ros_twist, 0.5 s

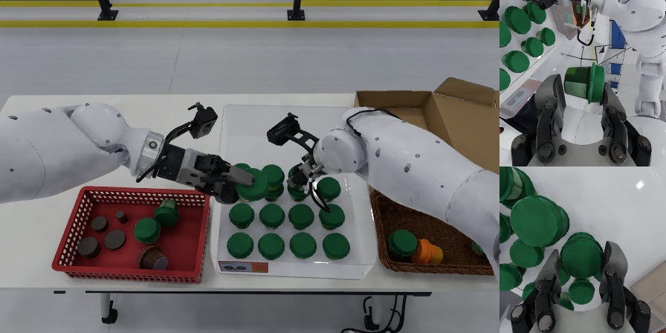R 610 -82 89, 31 29 -90, 70 -72 0, 60. L 478 41 256, -10 -92 -37, -18 -35 92, 52. Camera 153 18 773, 57 2 -82, 1 -100 -2

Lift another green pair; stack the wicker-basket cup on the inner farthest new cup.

right_twist: {linear: {x: -0.003, y: -0.001, z: 0.018}, angular: {x: -0.02, y: 0.01, z: 0.00}}
right_gripper: {position: 0.075}
left_twist: {linear: {x: 0.001, y: 0.000, z: 0.001}, angular: {x: 0.00, y: 0.00, z: 0.00}}
left_gripper: {position: 0.042}
